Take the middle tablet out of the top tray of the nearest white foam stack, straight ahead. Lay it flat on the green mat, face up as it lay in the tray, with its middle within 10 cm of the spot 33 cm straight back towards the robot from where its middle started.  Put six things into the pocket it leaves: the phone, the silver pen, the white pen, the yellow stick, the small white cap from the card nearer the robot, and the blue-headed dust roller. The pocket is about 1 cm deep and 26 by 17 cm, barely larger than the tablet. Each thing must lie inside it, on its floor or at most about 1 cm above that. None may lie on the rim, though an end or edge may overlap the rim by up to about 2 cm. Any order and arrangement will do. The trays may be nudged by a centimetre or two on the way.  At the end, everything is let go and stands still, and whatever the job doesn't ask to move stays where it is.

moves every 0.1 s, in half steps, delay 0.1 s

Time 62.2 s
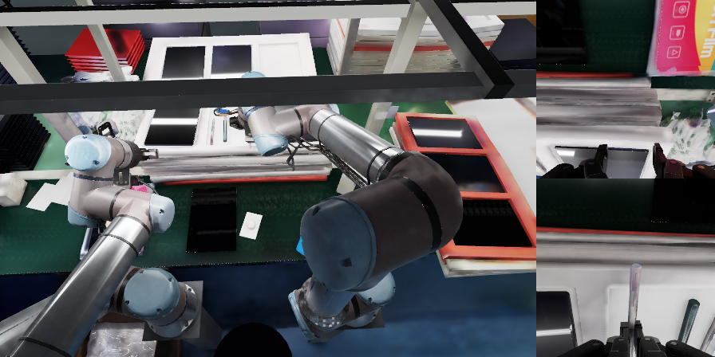C557 R487690425492591541400494494007 L411683393498579561400500497049

R336524571
R377540553
R412552537
R447552521
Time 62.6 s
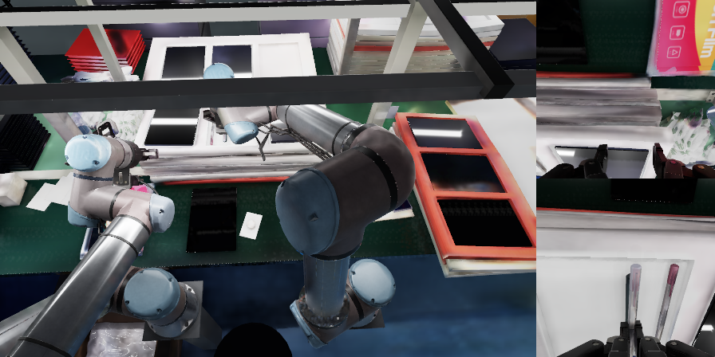C557 R468692433492591541400494494007 L411683393498579561400500497049

R471546512
R486534507
R492522504
R496516500
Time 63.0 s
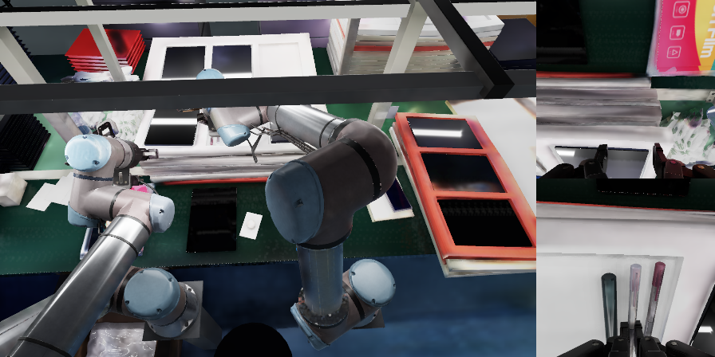C557 R462698436492591541400493494007 L411683393498579561400500497049

R498510500
R500506498
hold
hold
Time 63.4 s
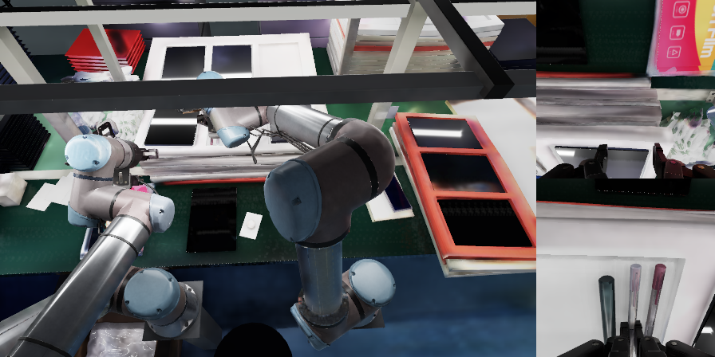C557 R462700436492591541400493494007 L411683393498579561400500497049

hold
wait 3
R500498500498500500514
R500498502498500500510
R500492502498500500510
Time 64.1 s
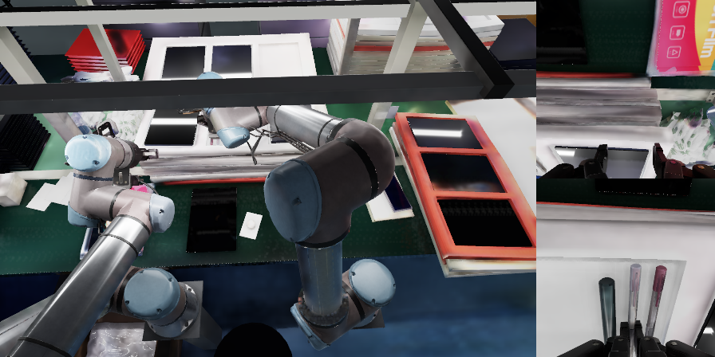C557 R462700436492591540400494494007 L411683393498579561400500497049

R498486502500500500510
R502468496500500500505
R505448488
R516436459500498500500
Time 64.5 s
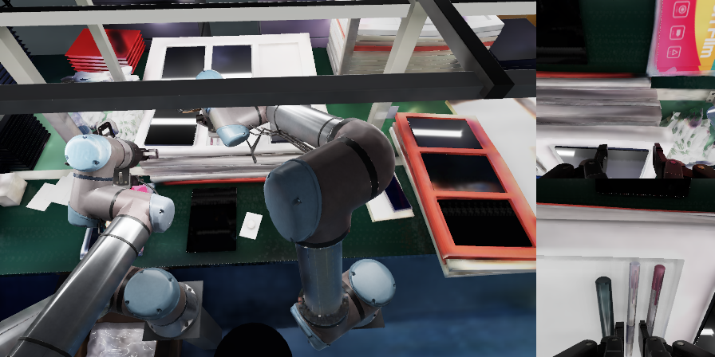C557 R462699435492591540400494494017 L411683393498579561400500497049

R526428429
R541446384500494498500
R555466347498494496500
R564486319498492496500
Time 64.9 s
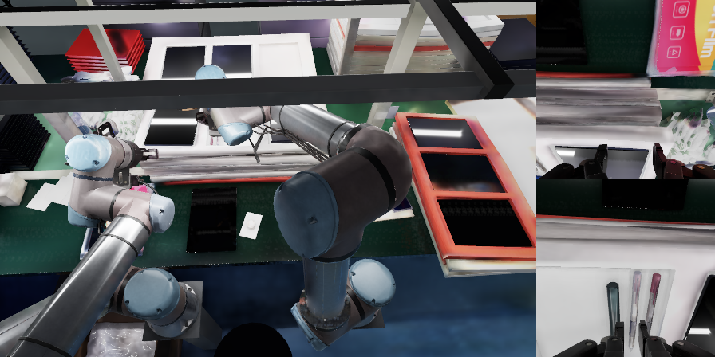C557 R464691428492592539400494493017 L411683393498579561400500497049

R571498304496492496500
R573520300496490496505
R573536302496490496505
R571568312496490496515
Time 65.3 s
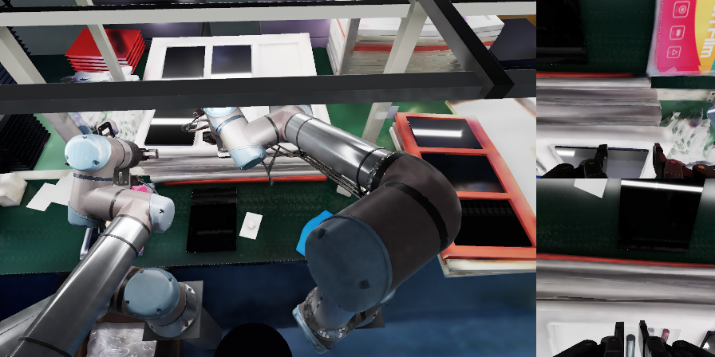C557 R472691405492592538401496490017 L411683393498579561400500497049

R568592322496488496515
R566616331496488494523
R565632337496488494522
R561632351496488494524
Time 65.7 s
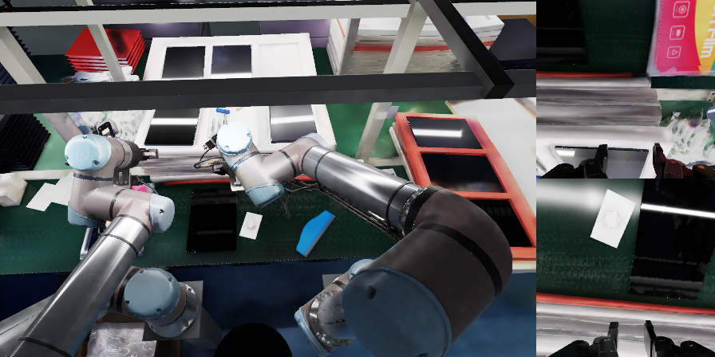C557 R480699386492593536401497486029 L411683393498579561400500497049

R558628361496488494521
R546604388498490496516
R537582414498492498512
R525552443500496498506
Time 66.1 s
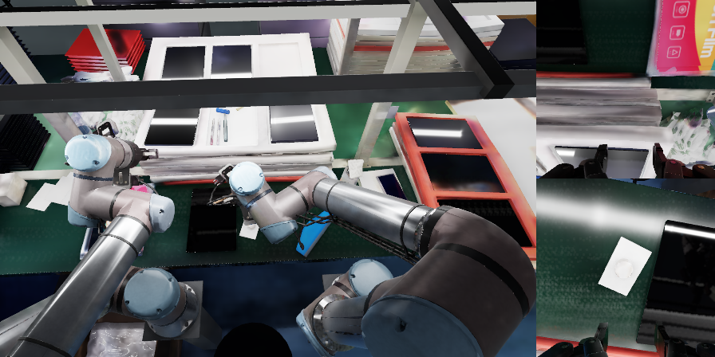C557 R487716367493594534402500481051 L411683393498579561400500497049

R514530467
R507516482
R504506492
R502502496
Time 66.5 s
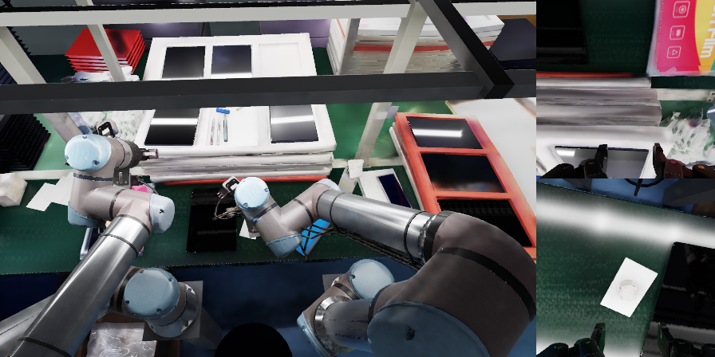C557 R489721362493594533402500480056 L411683393498579561400500497049

hold
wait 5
R500514502
R500526502
R502560504
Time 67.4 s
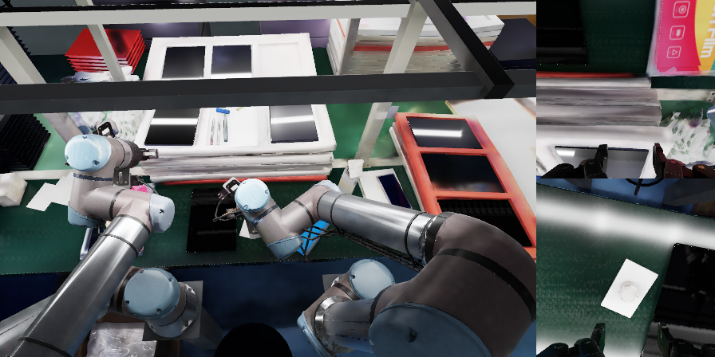C557 R490721361493594534402500480056 L411683393498579561400500497049

R502590506
R502606506
R502614506
R502598504
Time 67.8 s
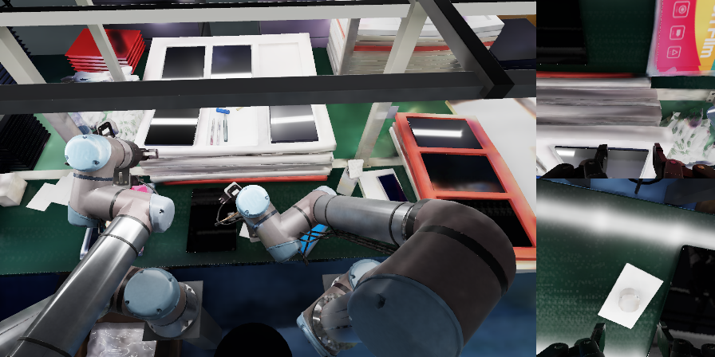C557 R490730362493594534402500480056 L411683393498579561400500497049

R502580502
R502556500
R502536498
R502522498498500500460
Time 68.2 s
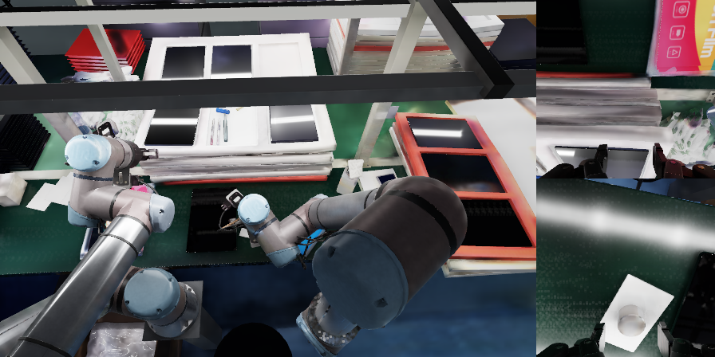C557 R490740362493594534402500480056 L411683393498579561400500497049

R500512498498500500460
R500508500498500500460
R500504500
R500504500500500500460
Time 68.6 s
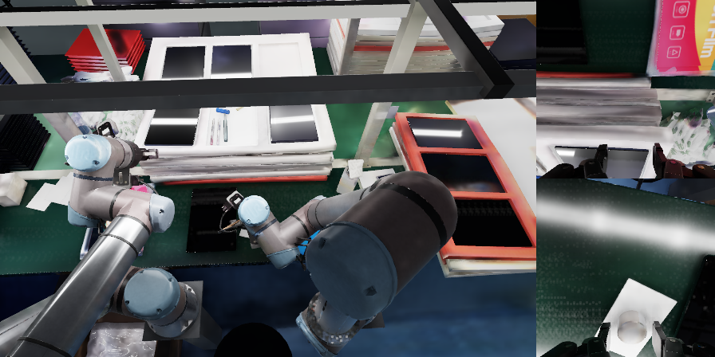C557 R490742362493594534402500480037 L411683393498579561400500497049

R500502500500500500470
R500502500500500500471
R500502500500500500471
R500502498500500500471
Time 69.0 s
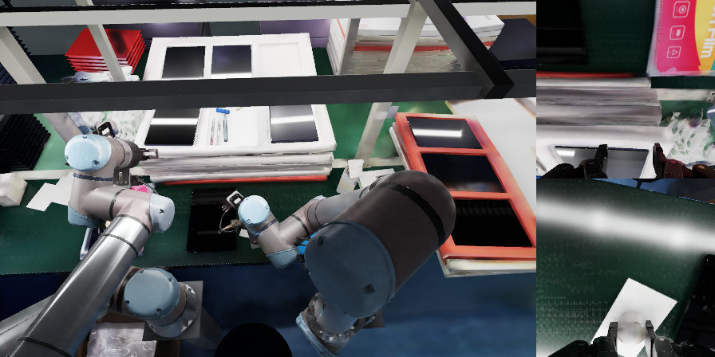C557 R490742362493594534402500480029 L411683393498579561400500497049

R500494498
R500488498
R500460502
R498432506
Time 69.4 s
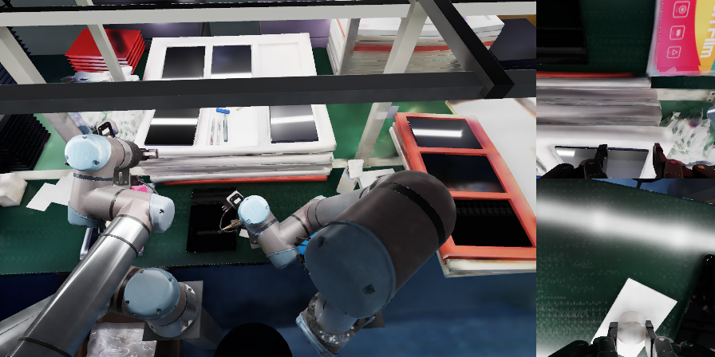C557 R490742362493594534402500480029 L411683393498579561400500497049

R491392524498496500490
R484364539
R474344567498492500490
R467334586496490500490
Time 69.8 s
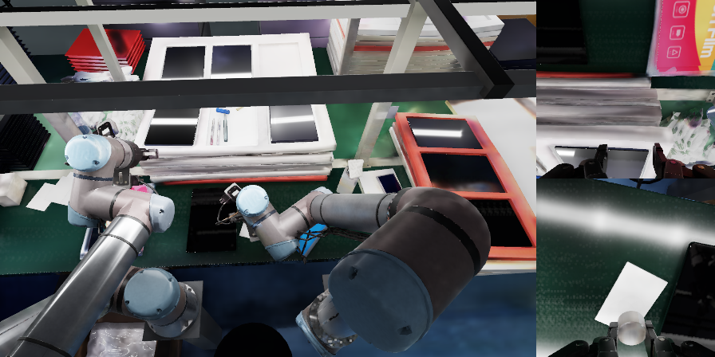C557 R489731365493594533402500479029 L411683393498579561400500497049

R460330604496488500490
R455328616496488502490
R455334626496488502490
R454340634496488502490
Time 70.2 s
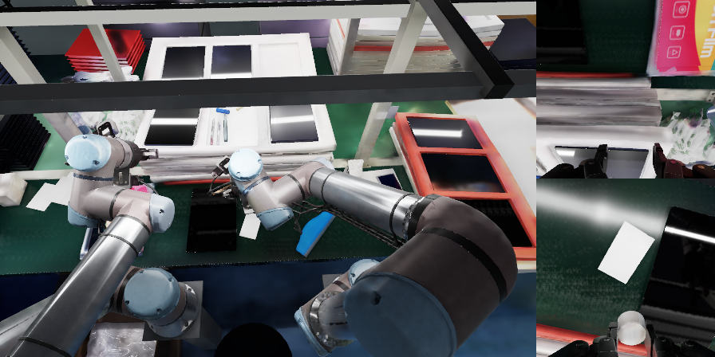C557 R484712377492595531403500474029 L411683393498579561400500497049

R456368648496490500490
R455394660496490500490
R458430676496492500490
R459458690498492500490
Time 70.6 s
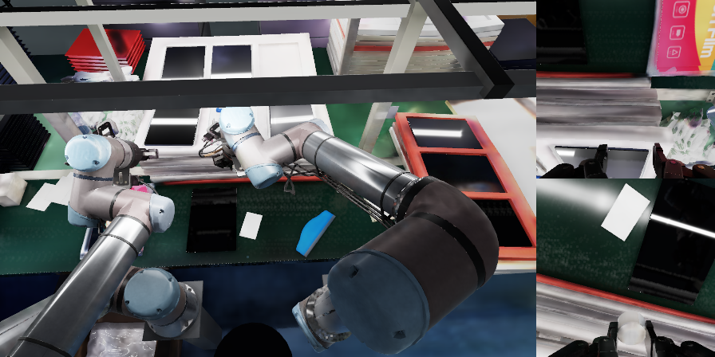C557 R478695394490595529405499470029 L411683393498579561400500497049

R461480700498494500490
R460494708498494500490
R460500710
R460504712498494500490
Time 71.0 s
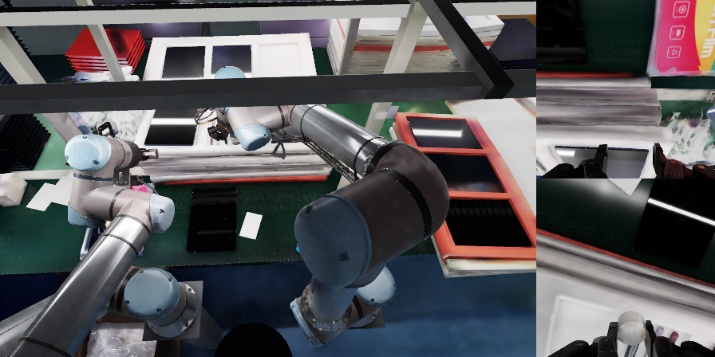C557 R474692414489596528405499468029 L411683393498579561400500497049

R462504712
R462506712498494500490
R462506710
R462508708498494500490
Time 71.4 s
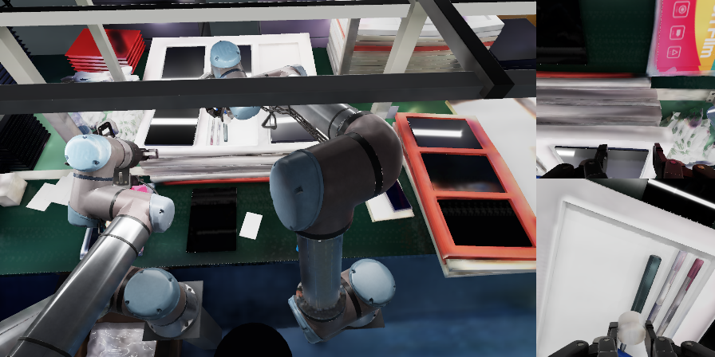C557 R468692443489596526406498465029 L411683393498579561400500497049

R465518686
R471530663
R479544619
R485554583
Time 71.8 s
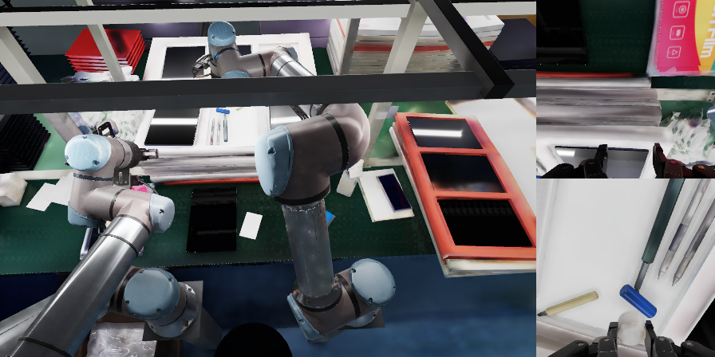C557 R464694466488596526407498464029 L411683393498579561400500497049

R491552550
R494546528
R497532514
R498522508
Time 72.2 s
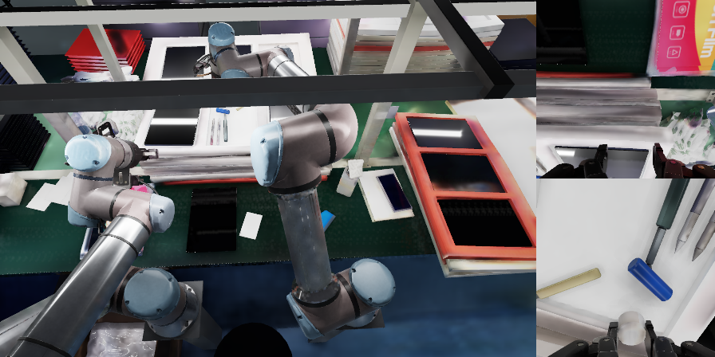C557 R463700474488596525407498463029 L411683393498579561400500497049

R500512502
R500508500
R500504500
hold
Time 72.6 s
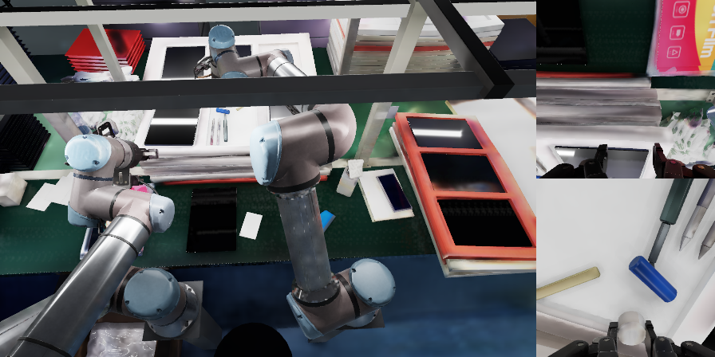C557 R463702475488596526407498463029 L411683393498579561400500497049

hold
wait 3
R500500500498500500514
R500498500498500500510
R500492500498500500510
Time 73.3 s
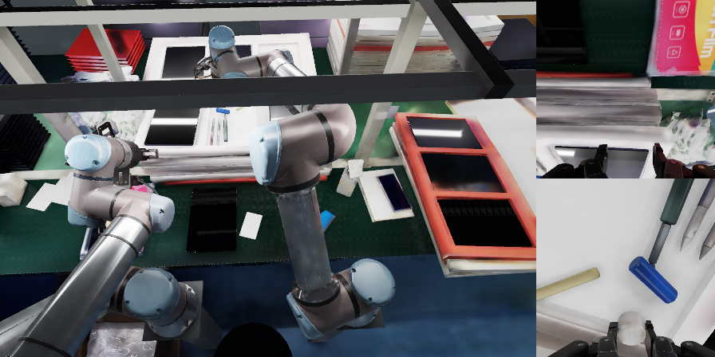C557 R463703475488596525407498463029 L411683393498579561400500497049

R500486500500500500510
R500466496504502500509
R500448492506504500500
R499430476522514501500
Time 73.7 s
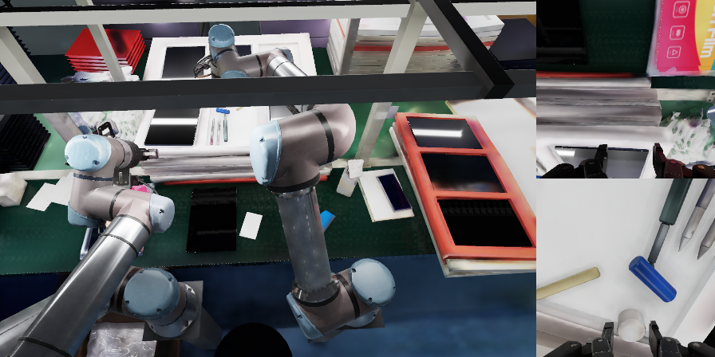C557 R463702475488596525407498463039 L411683393498579561400500497049

R496420458536522500500
R496434432558538501500
R495446412576548500500
R498460394590556501500
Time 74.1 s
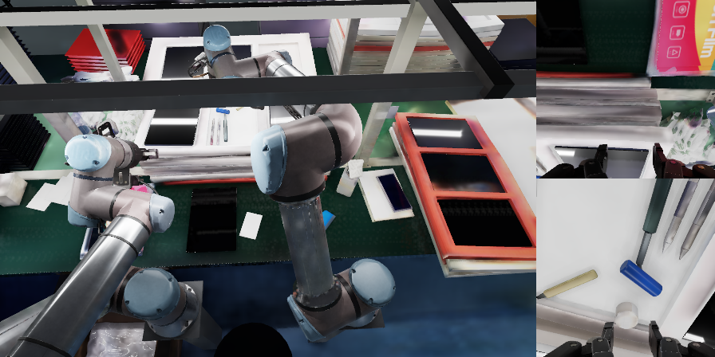C557 R462694471491592538404503471039 L411683393498579561400500497049

R503468380596562503500
R527474369594556505500
R550476361588550509500
R586480355577536512500
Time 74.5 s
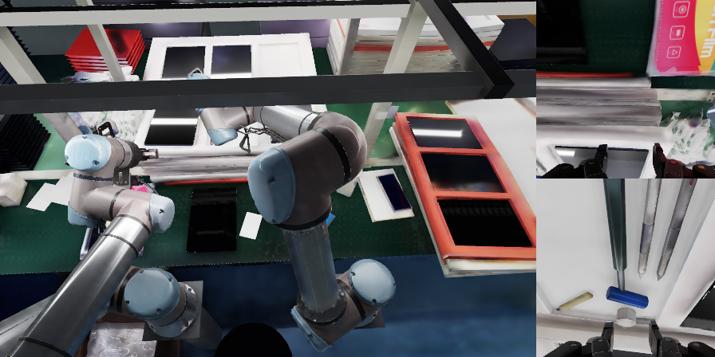C557 R462691458505571570400509497039 L411683393498579561400500497049

R617484348567524514500
R641486346561514513500
R657488345555508515500
R665490343553506513500
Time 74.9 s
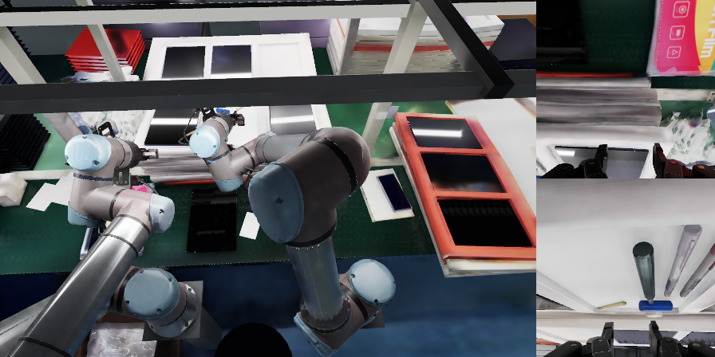C557 R474690441511548587401503511039 L411683393498579561400500497049

R669490343551504513500
R673490348549506513500
R675490354549506513500
R683494380543512510489
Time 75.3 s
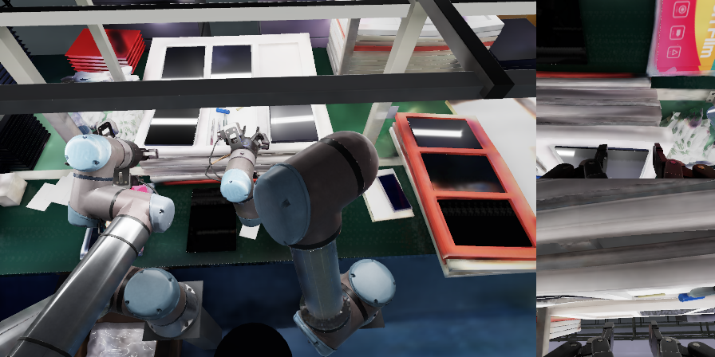C557 R494689423511528595401495513039 L411683393498579561400500497049

R692498405538518508489
R704500441528526506476
R714500470522534505476
R719502488516540505472
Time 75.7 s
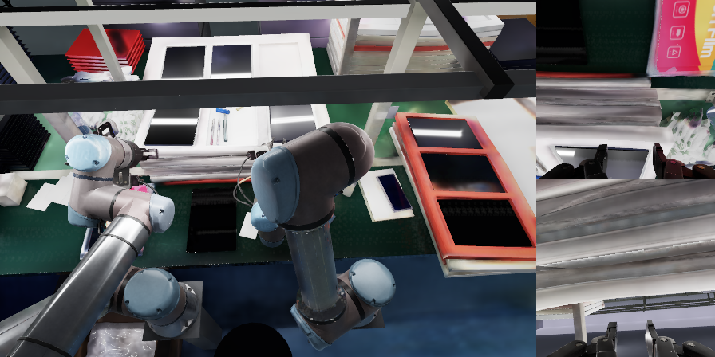C557 R517689411517513598402488518030 L411683393498579561400500497049

R724504499512544503476
R725506493508548502481
R725508485506550502485
R726510471502554502493
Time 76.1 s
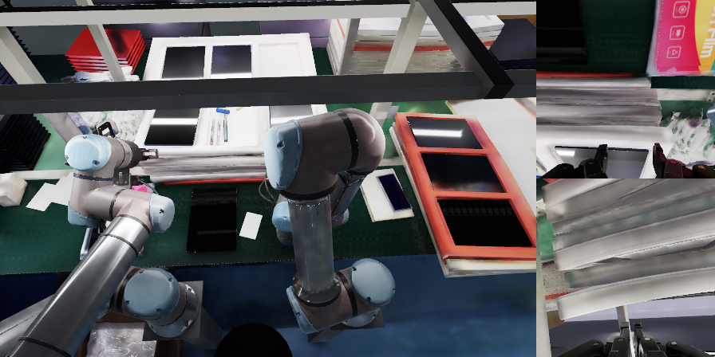C557 R544690411534508594407486535005 L411683393498579561400500497049

R725512461500556502500
R725512453498558502500
R723514449498560502500
R723514447496560500500
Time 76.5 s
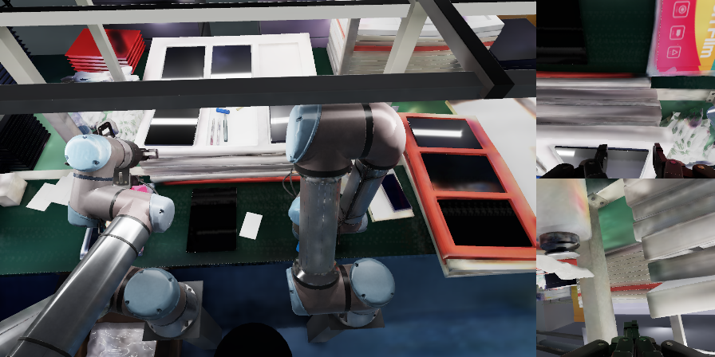C557 R571691408554509584418485555000 L411683393498579561400500497049

R723514445496560500500
R714526440494560504500
R704540435490558507500
R678574428481556519500
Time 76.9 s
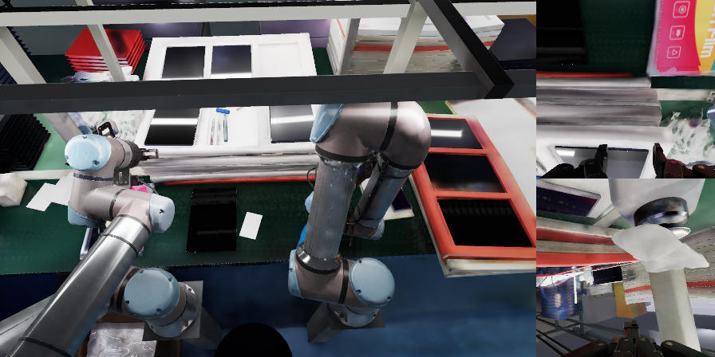C557 R598693402573510567434486574000 L411683393498579561400500497049

R657604421474554529500
R633636413466554538500
R615658406461552546500
R599662409461548546500
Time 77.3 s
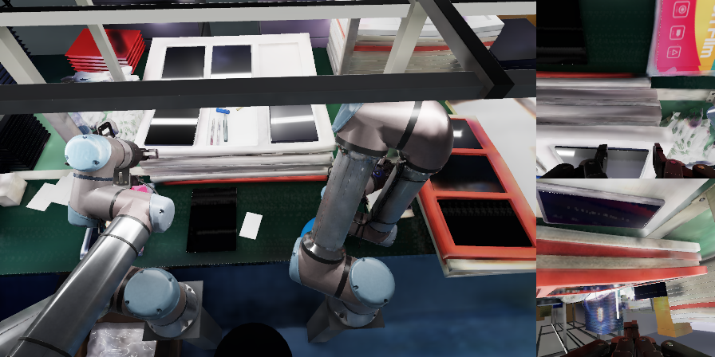C557 R618705393585525547454489588000 L411683393498579561400500497049

R585658411461546546500
R566630428470536538500
R549602441476528529500
R530566460485518519500
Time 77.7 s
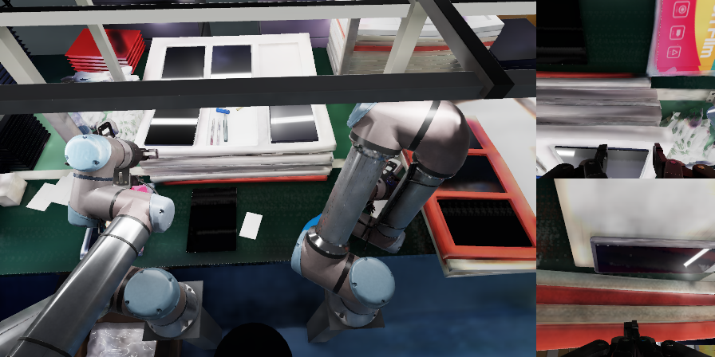C557 R629723383585546526473496596000 L411683393498579561400500497049

R517538477491512512500
R509518488496506506500
R504508494
R502502496
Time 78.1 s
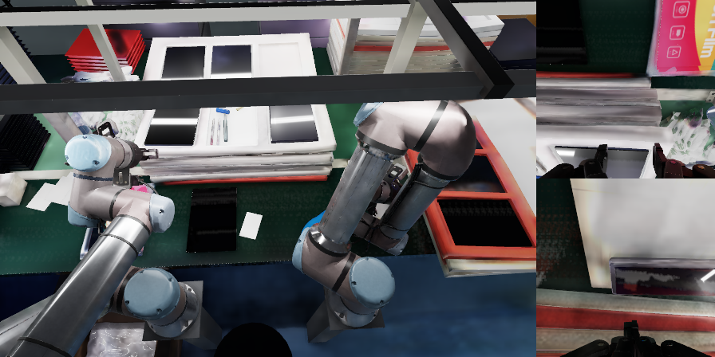C557 R632730380583553518479500598000 L411683393498579561400500497049

hold
hold
hold
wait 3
R494516500498500506500
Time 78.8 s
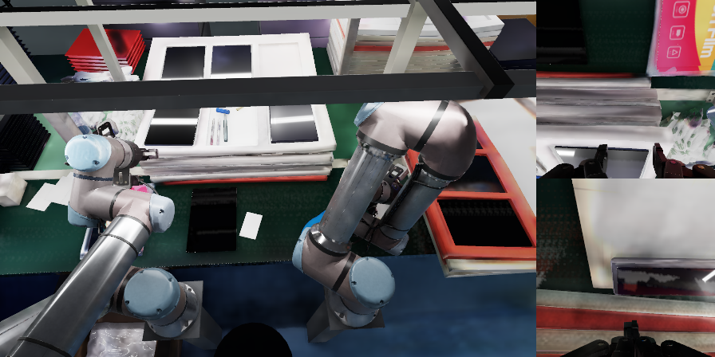C557 R632730379583553518479500598000 L411683393498579561400500497049

R490532499497500510500
R486550499497500516500
R484564499495500518500
R488558499497500514500
R492548500497500510500
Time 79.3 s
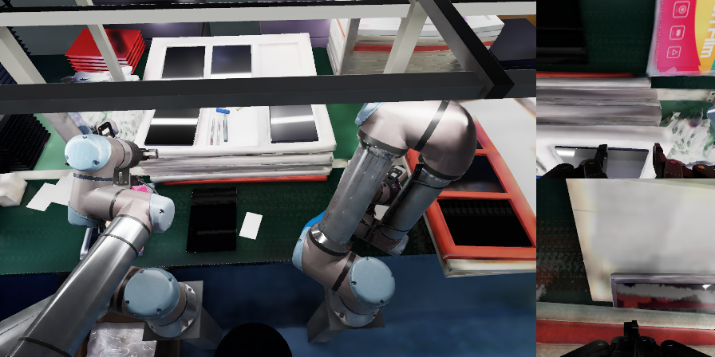C557 R631735379580557517480500598000 L411683393498579561400500497049

R496532500498500506500
R498520500
R500510500
R500506502
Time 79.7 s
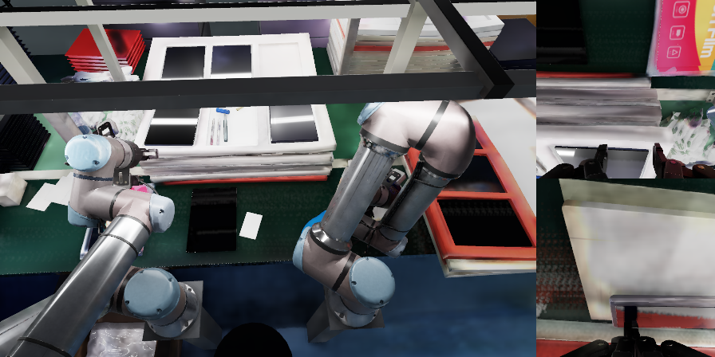C557 R630739379579560516480500598000 L411683393498579561400500497049

R500504502
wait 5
R500496500
R502492500
R516488499
R530484500
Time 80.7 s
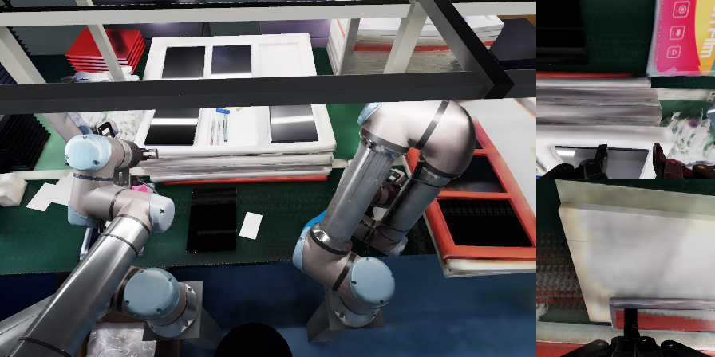C557 R630740379578560516480500598000 L411683393498579561400500497049

R550486499
R564492500
R560502499
R552510499500500502500
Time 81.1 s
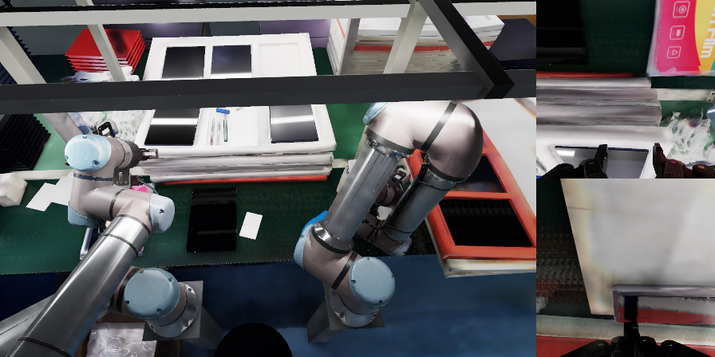C557 R635739379578560516480501598000 L411683393498579561400500497049

R534516498
R520518499
R504514498
R492508498
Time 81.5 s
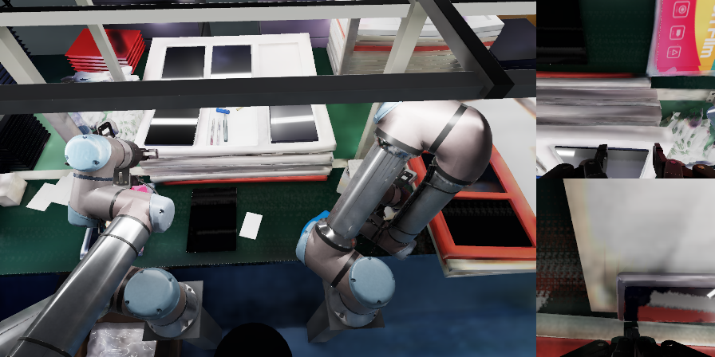C557 R640740379578561516480500598000 L411683393498579561400500497049

R474504497
R462502496
R450500493
R444500491
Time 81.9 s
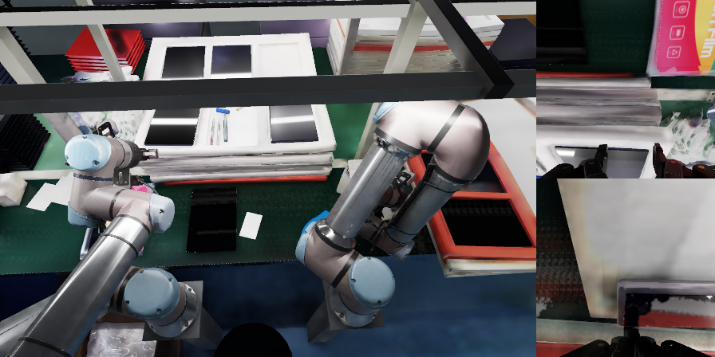C557 R638741379577561516480500598000 L411683393498579561400500497049

R440500491
R438500491
R440500491
R442500491
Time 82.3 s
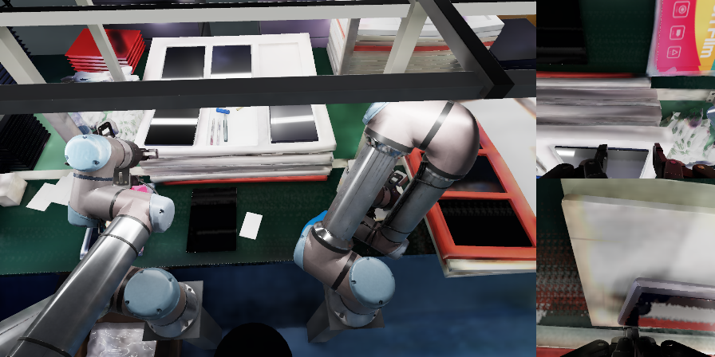C557 R631741378577561516480500598000 L411683393498579561400500497049

R454496493
R468492494
R488474505502494494500
R503458514505490488500
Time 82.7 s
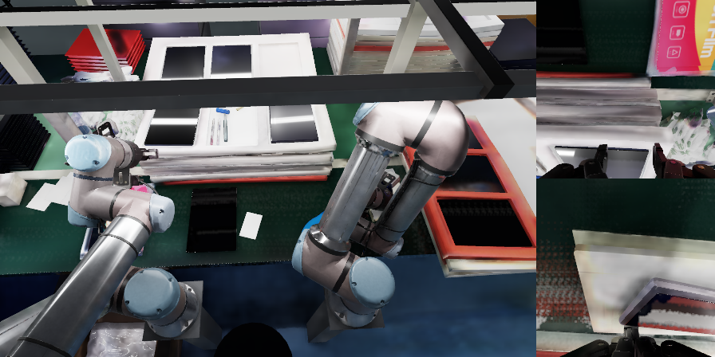C557 R625741378577561516479501598000 L411683393498579561400500497049

R509448545507472482514
R512444573507454480512
R508456609507430484532
R502472634505410488532
